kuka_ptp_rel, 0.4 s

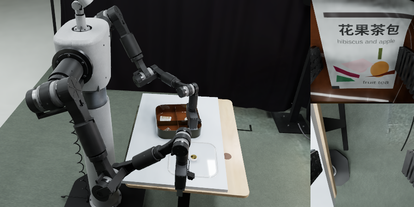R joints -69 75 100 -107 13 130 -6, 485 -425 138, 0 1 -100, -1 -100 -1, 80. L joints -119 -104 142 -69 -15 97 -63, 530 95 19, 0 0 -100, 17 -99 0, 70. Camera 475 -1313 1159, -9 82 -56, 99 11 0

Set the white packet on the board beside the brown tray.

L: GRIP(32.8)
